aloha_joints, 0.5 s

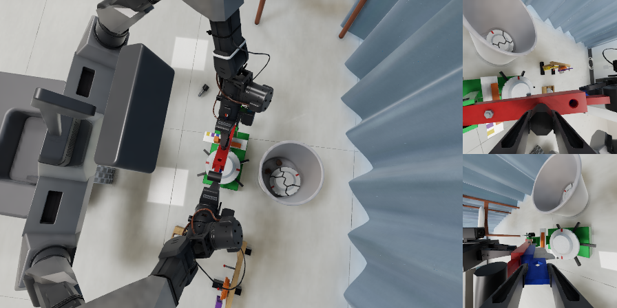R joints 28 100 -52 -13 26 31, 318 -74 400, 7 74 -67, -6 -67 -74, 28. L joints -29 105 -66 4 -23 -15, 324 64 383, -5 -67 -74, -16 -73 67, 26. Camera 365 -89 1080, -2 16 -99, 99 15 0
[-0.507, 1.829, -1.146, 0.067, -0.407, -0.261, 0.27, 0.491, 1.739, -0.899, -0.234, 0.446, 0.545, 0.29]

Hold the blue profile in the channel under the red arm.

[-0.515, 1.841, -1.149, 0.068, -0.401, 0.792, 0.00, 0.491, 1.739, -0.899, -0.234, 0.446, 0.545, 0.00]
